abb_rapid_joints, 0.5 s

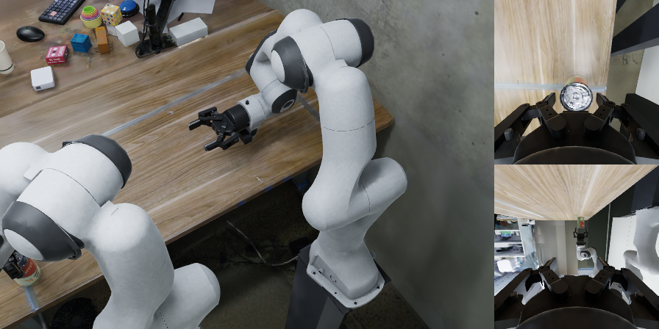R joints -6 25 -6 -133 80 83 -23, 454 -83 181, 0 100 0, -100 0 0, 85. L joints -1 9 31 -141 -9 148 83, 413 496 99, 1 0 -100, -100 1 -1, 85. Camera -365 275 1264, 49 -32 -81, -54 -84 0
T_ROB_R: MoveAbsJ [-5.8,25.1,-6.1,-132.6,80.5,83.2,-23.1], vmax, fine, tool0;
T_ROB_R: g_MoveTo 85.0;
T_ROB_L: MoveAbsJ [-1.1,8.7,31.4,-141.2,-9.4,148.5,83.3], vmax, fine, tool0;
T_ROB_L: g_MoveTo 84.9;

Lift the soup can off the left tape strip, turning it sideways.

T_ROB_L: MoveAbsJ [-1.9,2.9,33.0,-140.6,-3.0,142.9,78.7], vmax, fine, tool0;
T_ROB_L: g_MoveTo 84.8;
